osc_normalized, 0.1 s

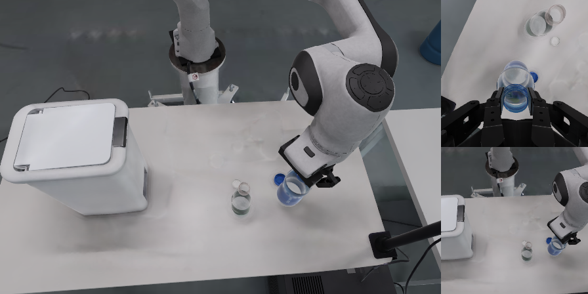R 716 61 250, -3 1 -100, -96 -27 2, 31. Camera 898 -223 881, -44 16 -88, 33 94 1

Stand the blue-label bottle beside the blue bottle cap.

[0.000, 0.001, -0.029, 0.000, 0.000, 0.000, 1.00]
